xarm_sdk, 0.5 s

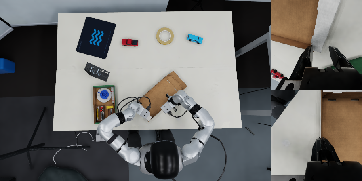R 246 -78 30, -28 35 -90, 78 62 0, 3. L 253 104 44, 6 -10 -99, -79 60 -10, 42. Camera 224 109 1222, 11 0 -99, -4 -100 0
right.set_servo_cartesian([246.2, -78.5, 29.9, 179.8, -26.4, 128.7])
right.set_gripper_position(27)
left.set_servo_cartesian([253.2, 103.9, 43.9, -174.1, -2.5, -127.3])
left.set_gripper_position(452)

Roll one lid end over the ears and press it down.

right.set_servo_cartesian([246.2, -78.6, 29.9, 179.7, -26.4, 128.7])
right.set_gripper_position(0)
left.set_servo_cartesian([251.6, 108.8, 34.0, -164.3, 0.8, -139.6])
